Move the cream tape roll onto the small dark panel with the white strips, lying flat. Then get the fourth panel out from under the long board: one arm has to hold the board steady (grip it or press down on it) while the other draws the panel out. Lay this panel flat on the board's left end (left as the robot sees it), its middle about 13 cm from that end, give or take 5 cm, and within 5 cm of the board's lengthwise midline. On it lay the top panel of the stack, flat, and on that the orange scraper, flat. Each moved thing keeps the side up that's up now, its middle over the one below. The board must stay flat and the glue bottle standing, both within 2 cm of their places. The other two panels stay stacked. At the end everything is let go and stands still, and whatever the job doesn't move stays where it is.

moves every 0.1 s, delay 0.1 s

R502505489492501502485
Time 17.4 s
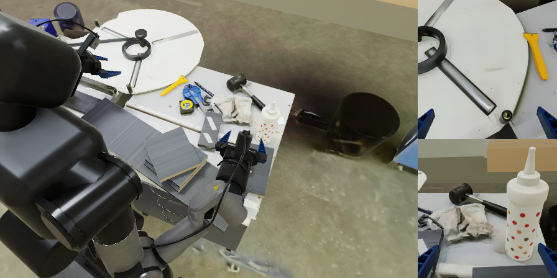C558 R532692375528528592596502471101e459684275 L405693460562558553566497425101e344684371

R504510477485502504485
R506509472483503503476e522489476
R505510472482503504482e526487477
R502511475483501504475
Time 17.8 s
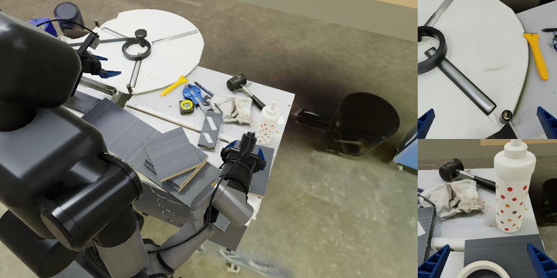C558 R533697364528551581594502466072e465681270 L405693460562558553566497425101e344684371

R503507480487501503483
R504504484490501502492
R503501491494501501500
R503501493495501501483e514490489
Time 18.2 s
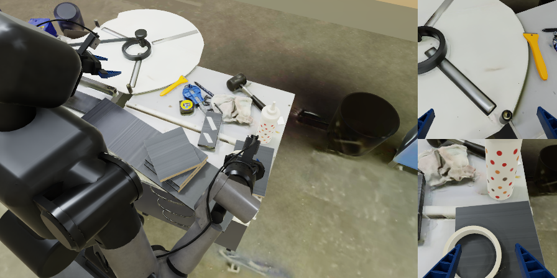C558 R534700357527564572593501464055e472678266 L405693460562558553566497425101e344684371

R502502492495500502483e517487486
R501504491494500501491
R501505492495501501500
R500503494496500501500e512489490
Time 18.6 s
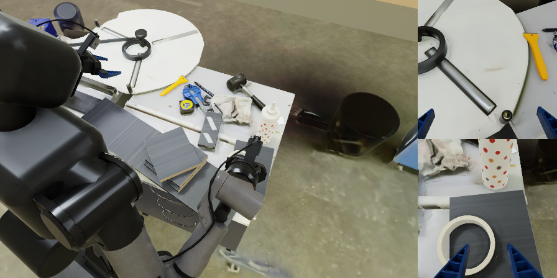C558 R535701354526570567593500463039e477674262 L405693460562558553566497425101e344684371

R501502494496500501500e515485487
R501504492495500501500
R500503494496500501500
R500501498
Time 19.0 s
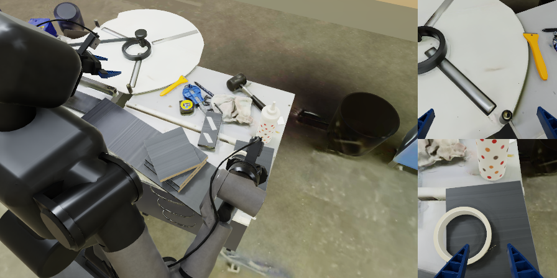C558 R535702352525574563593500463039e481671260 L405693460562558553566497425101e344684371

Re505494495
Re504494495
R500501498
hold
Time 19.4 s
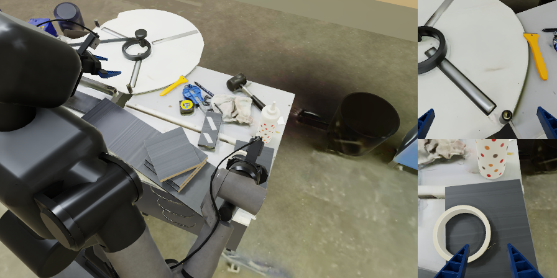C558 R535702352525574562593500463039e482670259 L405693460562558553566497425101e344684371

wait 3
R503513507
R506526514
R503527516
R504526517
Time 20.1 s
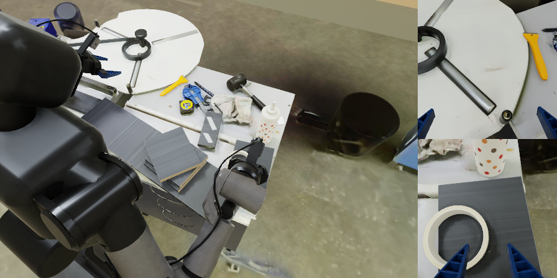C558 R537710355525574562593499463039e482672262 L405693460562558553566497425101e344684371

R505528518
R502519512
R501513510
R504515512
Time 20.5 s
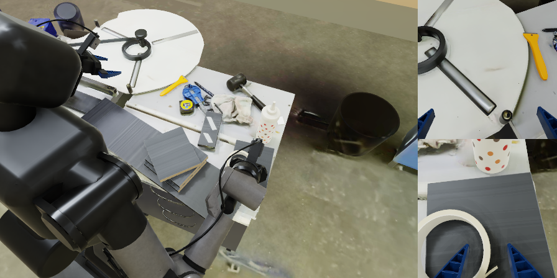C558 R539718361525574562593500463039e482674267 L405693460562558553566497425101e344684371

R502512509500500501462
R500505504500500501462
R499500502501500500477
R499500501501500500493
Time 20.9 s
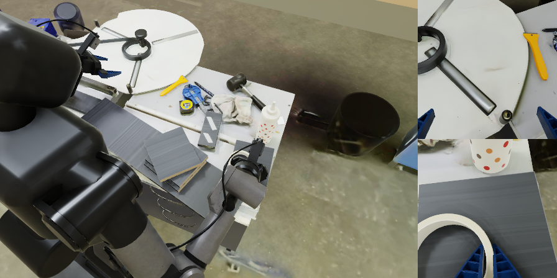C558 R540721363525574562593500462009e482675269 L405693460562558553566497425101e344684371

R498494502500499500493
R497489503500499500493
R495478510
R491472515
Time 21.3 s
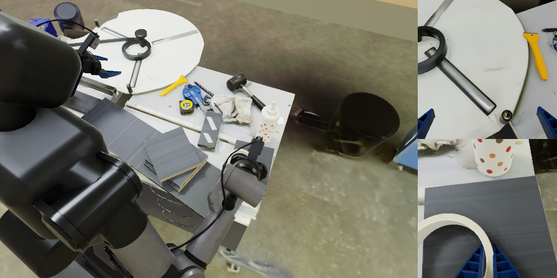C558 R538717363524575562593501463009e483675269 L405693460562558553566497425101e344684371

R494480512
R498493506
hold
hold
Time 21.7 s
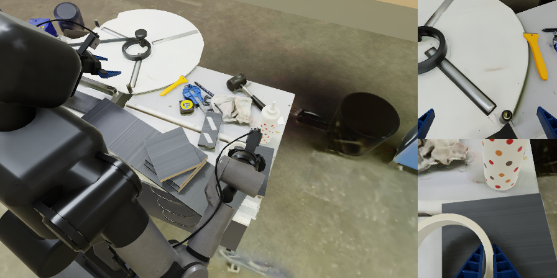C558 R537712367525574563593500463009e485675273 L405693460562558553566497425101e344684371

hold
R492500513499500500493
R483501525498500500493
R477499532499499501493
R478499532
R479499532499499501493e506502523
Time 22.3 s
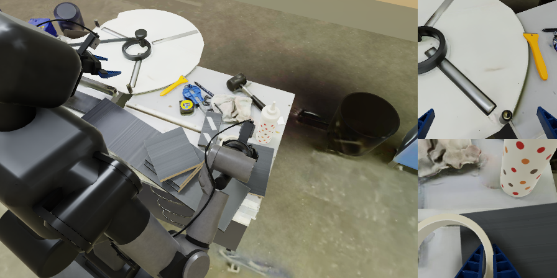C558 R530713377525576560593500462009e485677280 L405693460562558553566497425101e344684371

R478501531e508500523
R480500530498499500493
R478501531
R479499532499499501493
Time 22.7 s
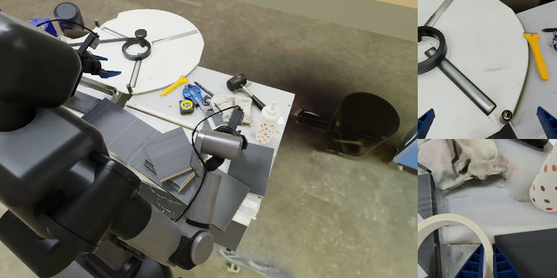C558 R522714389524578558593500462009e487678290 L405693460562558553566497425101e344684371

R478502530e504498526
R479504531499499500493e504496526
R485504522
R491508512
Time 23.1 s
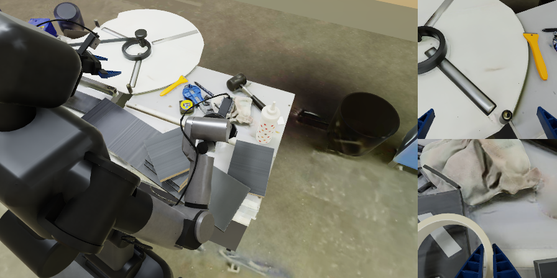C558 R514716400523579557593500463009e487677299 L405693460562558553566497425101e344684371

R496516506499500501493
R497514502499500501523e505497499
R498506501500500500523e509495497
R500499499500499499516
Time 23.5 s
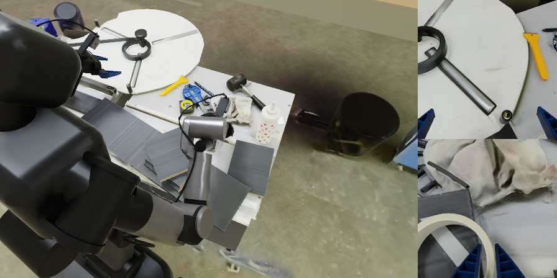C558 R514720401523579556593500462028e487677300 L405693460562558553566497425101e344684371

R499497498
R496477492
R493460485
R497470492e514491495
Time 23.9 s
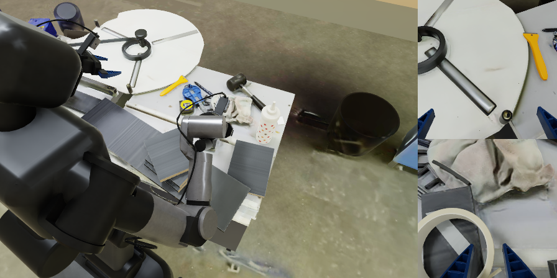C558 R512712397522580556593500463030e490676298 L405693460562558553566497425101e344684371

R500490499e510493497
hold
hold
hold
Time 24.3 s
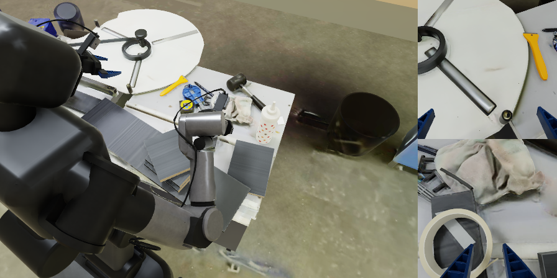C558 R512709397522579557593500463030e493673296 L405693460562558553566497425101e343683370

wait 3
R509498489500501505500 L505503486500506501500
R518497477500501509500 L510507472499511502500
R525497473499502508500 L510509470498511502500e475493494
R525498472498502509500e523479474 L510508470499512502500e469490496
R525498471498501509500e526473472 L509510467499513503500
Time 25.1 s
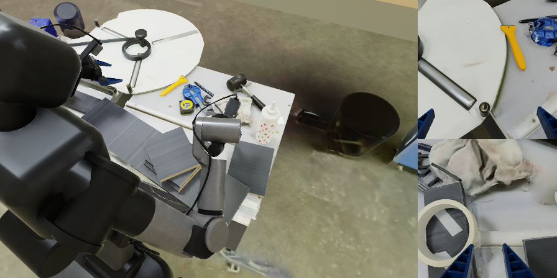C558 R518708388510582557592514463030e498669290 L409695448568560542553498415101e337682368

R527498472498502507500 L509509470499512502500
R523500473497502507500 L510509470499512502500e478489499
R523501471497502508500 L511510467499513503500e474486501
R522501473497502507500e515476481 L509510469499512503500
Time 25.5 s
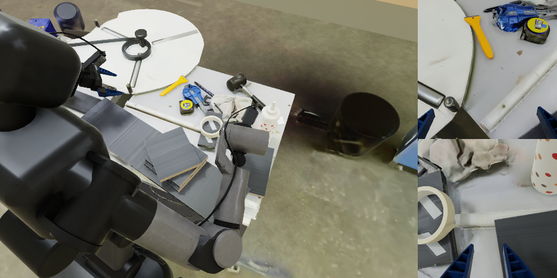C558 R527707377501584554589523461030e505661281 L414699435573563528537498407101e330679367

R522503473497502507505e516473482 L510509470499512502494
R523505470495502506505 L511510467500513502494e486491502
R521505473496502506500 L510510469500512502500e484489504
R519505475496502506508 L508512469499512503485
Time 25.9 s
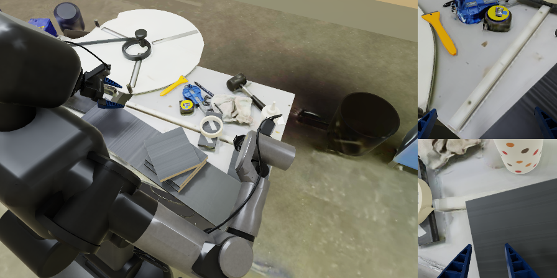C558 R535708367494586550586530459034e509653276 L418703423575565515520499402096e325676368

R519507473496502506507e509481492 L510511467499513503485
R518506475496502505500e509479492 L510510469500512502492
R519510472495502504508 L511510470500512502484e494494507
R517511473496502505508 L511512468500513502485e494493510
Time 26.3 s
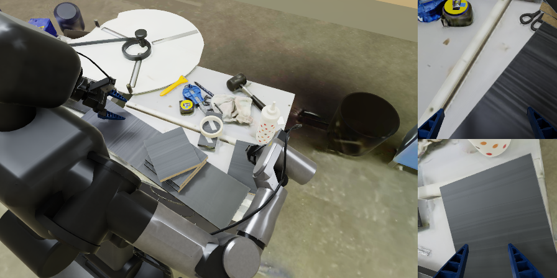C558 R542711356488588545582535455044e512647274 L422707410574567501503499400075e323674369

R517509475496502504500 L511511469500512502492
R516509478496502503508e507486501 L511510470500512502484
R515510478496502504507e508485503 L511511469501513502485
R515511477495501503500 L510511472501511502492
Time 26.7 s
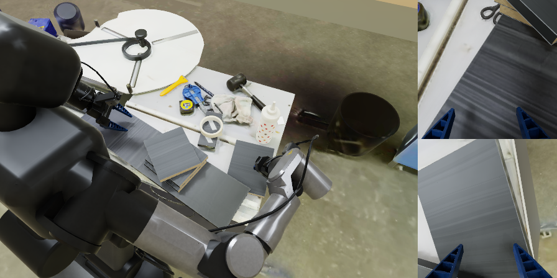C558 R548715347483590541579537451055e513645275 L427712397571570489485499401054e323673372

R510515484497501502500 L507516480500508501500e501498507
R506520489498501502500 L505521487500506501500e500498505
R498522494 L501517494500503501500
R493518500e499501499 L501508498
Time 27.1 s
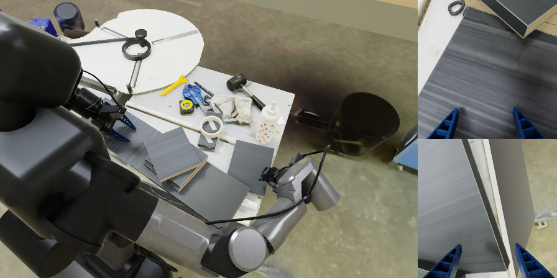C558 R551722342482591538577537449055e514644277 L429719391569571483476499403053e324674373

R489512503e499498494 L500505500
R487507501 L500507499
R485503505 L499506499
R484502505 L497506499
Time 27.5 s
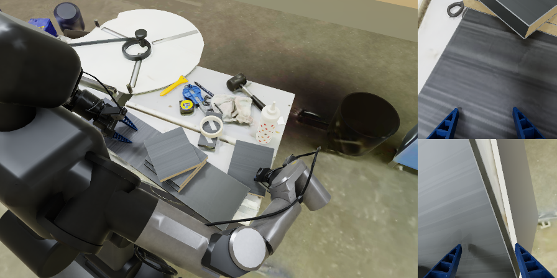C558 R546725344481591538577538449055e513645275 L430719391570569483476500403053e325674373

R483502505 L496506500
R483502505 L496506500
R484501505 L496506500
R484501505 L496506500
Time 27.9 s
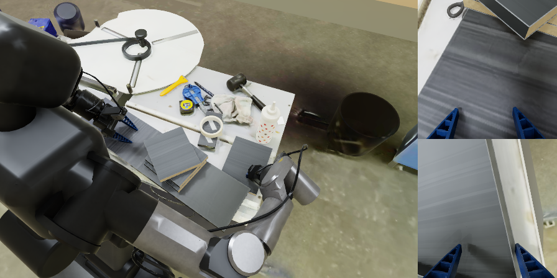C558 R539725347481591538577538449055e513645273 L430719391570569483476500403053e325674373

R484502505 L496506500
R483502506 L496506500
R502497509507502502500 L496506500
R521492512514504504500 L496506500
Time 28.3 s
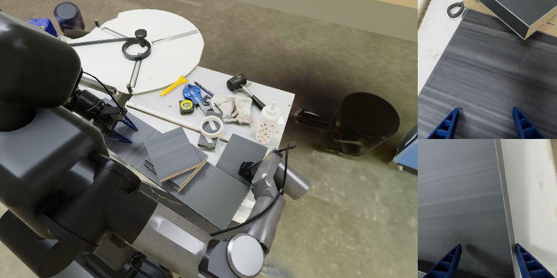C558 R535724351480589542577541451055e512646272 L430719391570569483476500403053e325674373

R525494512516506504500 L496506500
R518495514517506504500 L496506500
R513497514517507503500 L496506500
R511499513516507502500 L496506500
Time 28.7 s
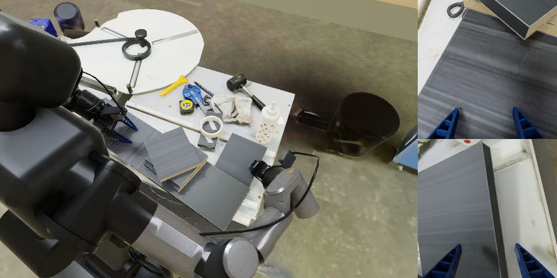C558 R543721357481574564571556457055e509651273 L430719391570569483476500403053e325674373

R505501506509504502500 L496506500
R505501505508504501500 L496506500
R506498509511503500500 L496506500
R505501507510504501500 L496506500
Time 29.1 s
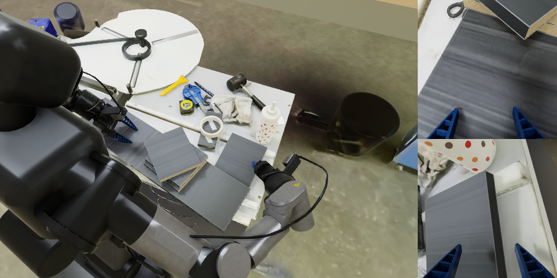C558 R546720360484563576568563463055e506656273 L430719391570569483476500403053e325674373

R504500504505503501500 L496506500
R503500504505502500500 L496506500
R503499505506502499500 L496506500
R503500505506503500500 L496506500
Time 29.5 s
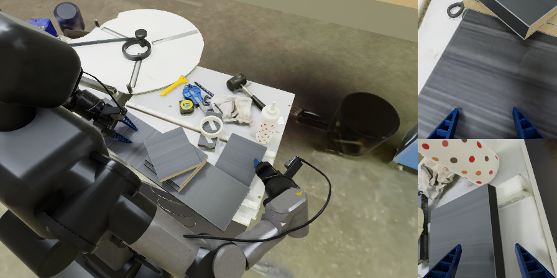C558 R547720363487556582567566466055e504659275 L430719391570569483476500403053e325674373

R504500504505503500500 L496506500
R503501503505502500500 L496506500
R503500504506502499500 L496506500
R502500503503502500500 L496506500
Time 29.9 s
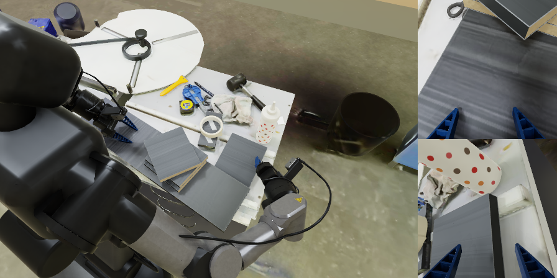C558 R549720364490549586567568469055e503662276 L430719391570569483476500403053e325674373

L496506500
L496506500
L496506500
L496506500
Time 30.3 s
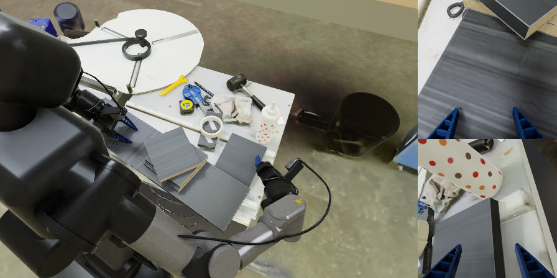C558 R549720365490549587566568469055e502663277 L430719391570569483476500403053e325674373

L496506500
L496506500
L496506500
L496506500
L496506500
L496506500
L496506500
L496506500
R492506506500497499500 L496506500
R485512511499495498500 L496506500
R484513515499495499500 L496506500
R488510516499497499500 L496506500
R493507516 L496506500
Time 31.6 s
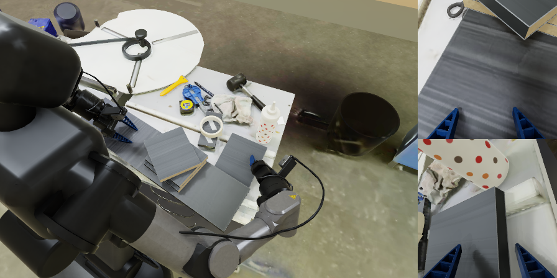C558 R544724370487551585569566471055e502664279 L430719391570569483476500403053e325674373

R495506515 L496506500
R498506507500499500460 L496506500
R499507500500499500460 L496506500
R500505499499499500460 L496506500
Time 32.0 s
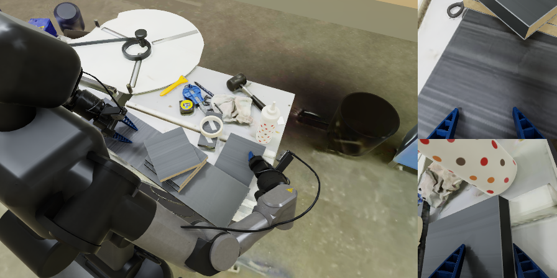C558 R544725373486550586570566473047e502665283 L430719391570569483476500403053e325674373

R500504499499500500460 L496506500
R506502496499502500460 L496506500
R512499493499504501490 L496506500
R520499490499507501490 L496506500
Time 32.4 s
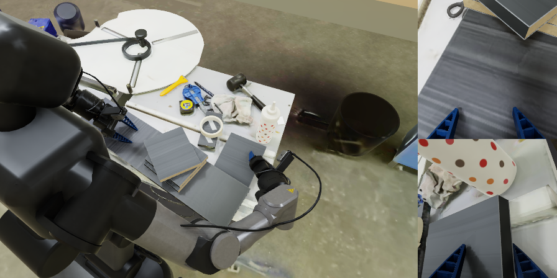C558 R546725373487550586568567471045e502664283 L430719391570569483476500403053e325674373

R524500490499508500460 L496506500
R525501492500508500460 L496506500
R526501494500509500460 L496506500
R518495495501505502460 L496506500
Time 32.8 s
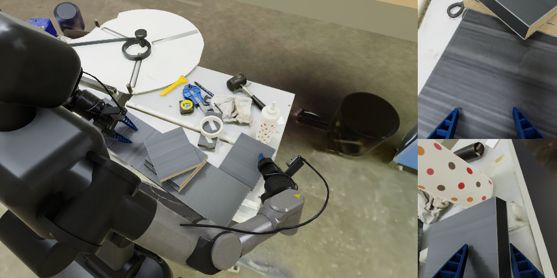C558 R555724370497549587564568464040e504663284 L430719391570569483476500403053e324674373

R510490495502501504461 L496506500
R505482496504500505463 L495490501
R502477498505499506466 L493475502498499502500
R498475499506499507470 L489462511495497499500
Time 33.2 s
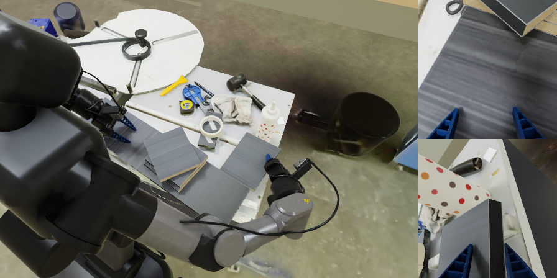C558 R557718368493544589558575468028e506661285 L428715391569570482477497403053e323672375

R497473501507499508473 L482462518491495499500
R495476502506499507476 L479468522490494500500e481474519
R495480504505500506479 L481473521491495499500e481473518
R493481504505499505481 L480476521491495500500
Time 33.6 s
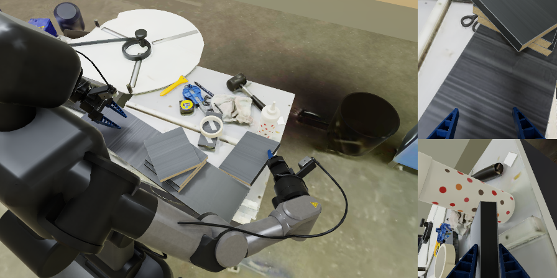C558 R555708369488536593550583475019e507659284 L421700398571566477483483403053e318665381

R496489502503499503482 L488487513495496500500
R500480500500501505483 L484481516492496500500
R502467499499502509484 L475469521485494500500e485470515
R500460493500501509484 L471463531485493501500e484461520
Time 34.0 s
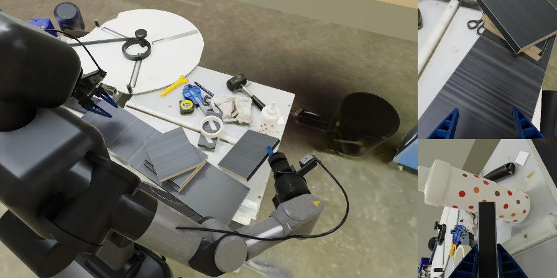C558 R554700369486534593541588475018e507658280 L413690405573561471489468406053e314657385

R497462487499501510490 L470464530484493502500
R497478491500501505490 L483479518491496501500
R499492497 L496494507
Le498495501
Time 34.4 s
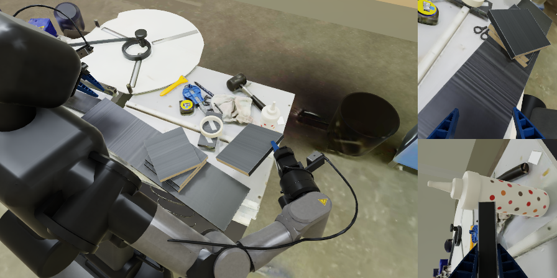C558 R553691366485533593533590473018e507655274 L406682412574558467496455411053e310648390

R500497501 Le498495501
R500497502
R500497502
R500497502
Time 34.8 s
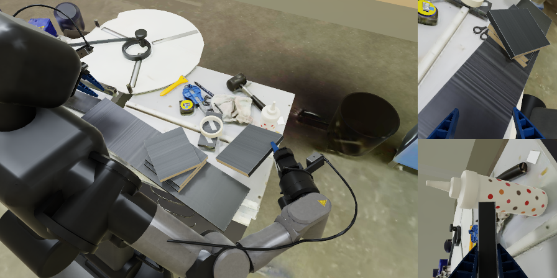C558 R553691366485533593533590473018e506655272 L406681412574558467496455411053e310647390

R500497502
R499497502
R499497502
R499497501
R500497501
R500497501
R488492493501498502490
R476487485502496504490
R472487479502495504490
R470489483502495504490
R467489489502495503490
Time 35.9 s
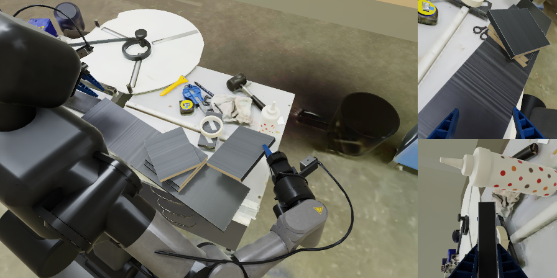C558 R542687359477530593530593477018e503656265 L406681412574558467496455411053e310647390

R472491494501496503490
R472494502501497502490
R469495510501497501490
R468496511501496501490e493499490
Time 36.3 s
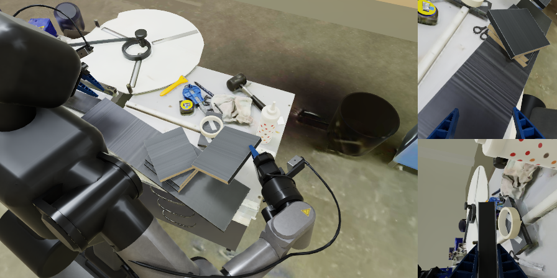C558 R530684360472529591528594479018e499656259 L406681412574558467496455411053e310647390

R470498513500496500490e495500493
R469499516500496500490
R467498519501496500490
R479499512
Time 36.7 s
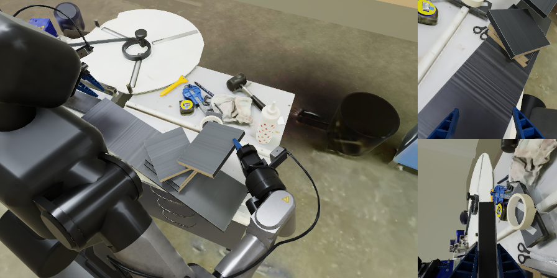C558 R518684366467529590530593481018e497657257 L406681412574558467496455411053e310647390

R479498512500498500490
R474499516500498500490
R465498519501496501490
R479498511
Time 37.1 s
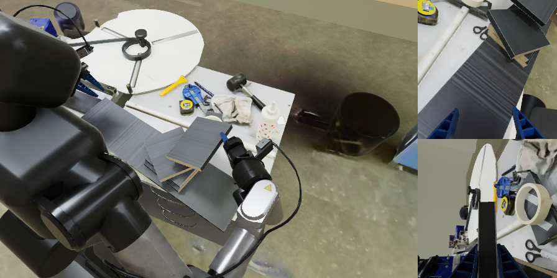C558 R508685372465530589530593481018e496658258 L406681412574558467496455411053e310647390

R479497512501497500490
R474498517500497500490
R466497520501496500490
R479497512
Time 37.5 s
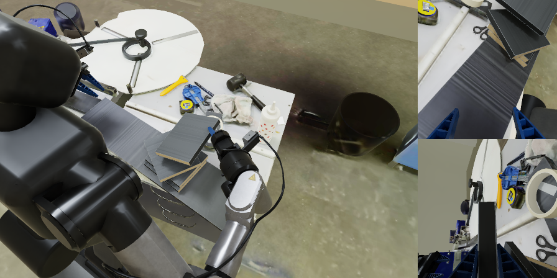C558 R498685378462530587532593482018e496659259 L406681412574558467496455411053e310647390

R479497512501497500490
R474498517500497500490
R466496520500496500490
R479497512
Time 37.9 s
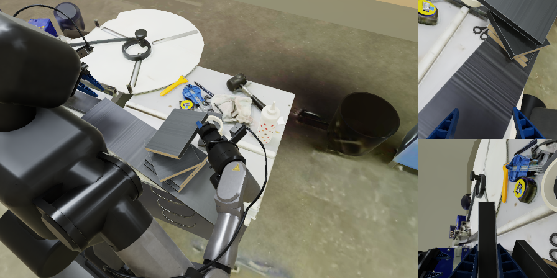C558 R489685384459531586533593482018e497660262 L406681412574558467496455411053e310647390

R479497512501497500490
R474499516501497500490
R465496519501496501490
R478496512
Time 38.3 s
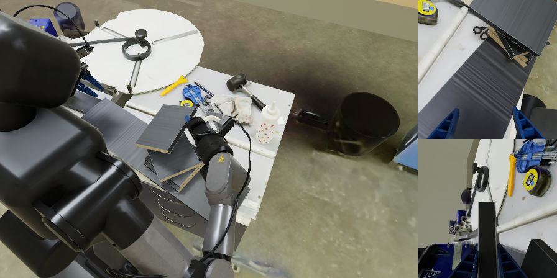C558 R479685389456531584533593483018e498662266 L406681412574558467496455411053e310647390

R478497512501497500490
R473500516500498499490
R465498518501496500490e498511519
R464499516501496500490e495514519
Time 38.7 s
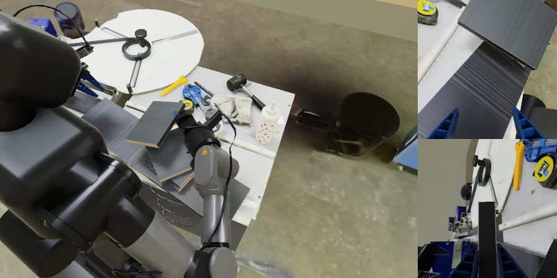C558 R469686395454532583535592484018e499664271 L406681412574558467496455411053e310647390

R465500516
R464500515501498499490
R463501514
R463501514501498499490
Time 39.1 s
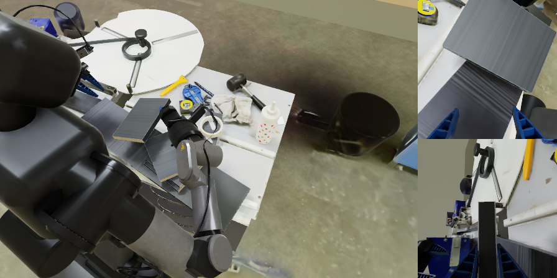C558 R455688400453533582537592484018e495670278 L406681412574558467495455411053e310647390

R463502513
R463503512500498500490
R463505511500498500490
R463504511500499499490e460524515
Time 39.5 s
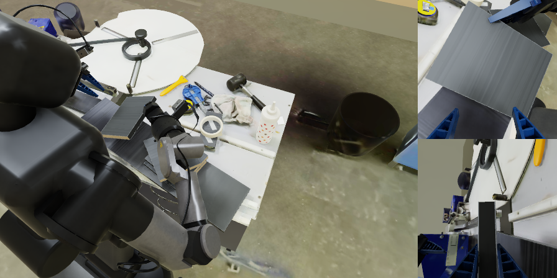C558 R442691405453534581539591484018e487676285 L406681412574558467496455411053e310647390

R477502506e465519508
R477500506
R473506509501500499490
R463508509
